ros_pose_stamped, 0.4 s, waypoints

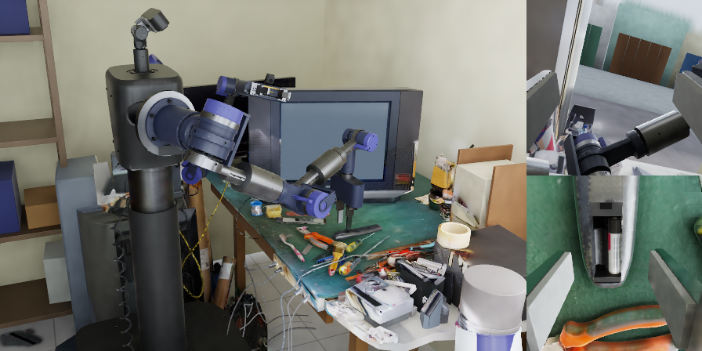R 582 -123 58, 0 1 -100, 8 -100 -1, 44. L 337 -94 525, 0 -99 14, -96 4 26, 64. Camera -344 -1654 876, 35 87 -34, 93 -38 0
right_pose: {position: {x: 0.5820, y: -0.1230, z: 0.0576}, orientation: {x: -0.999, y: -0.038, z: 0.002, w: 0.003}}
right_gripper: {position: 0.0436}
left_pose: {position: {x: 0.3372, y: -0.0938, z: 0.5248}, orientation: {x: 0.520, y: -0.398, z: 0.457, w: 0.601}}
left_gripper: {position: 0.0639}

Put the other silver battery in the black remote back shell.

right_pose: {position: {x: 0.5820, y: -0.1228, z: 0.0576}, orientation: {x: -0.999, y: -0.038, z: 0.003, w: 0.003}}
right_gripper: {position: 0.0445}
left_pose: {position: {x: 0.3356, y: -0.0948, z: 0.5278}, orientation: {x: 0.520, y: -0.397, z: 0.457, w: 0.602}}
left_gripper: {position: 0.0637}
